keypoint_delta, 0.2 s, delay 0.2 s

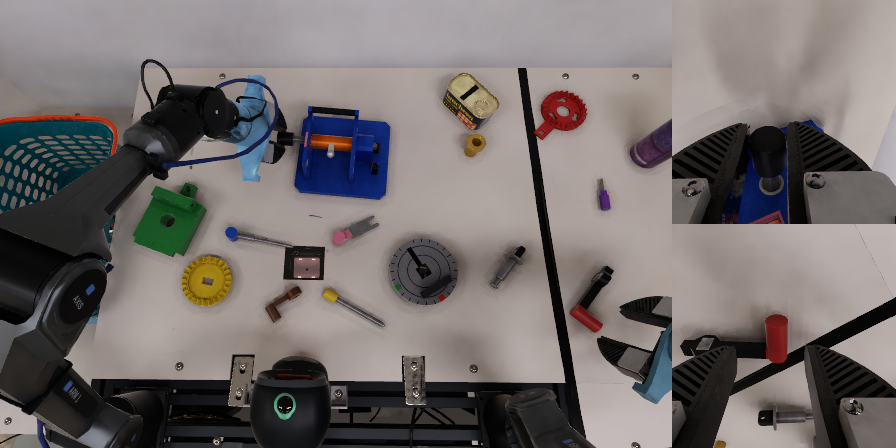R 421 621 21, -12 96 26, -65 12 -75, 47. L -110 638 354, 27 90 34, 9 -38 92, 24. Camera 685, -1 96 29, 100 1 0

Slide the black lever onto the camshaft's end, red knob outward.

R500500500503499503497500497 L516500495501503486505486531
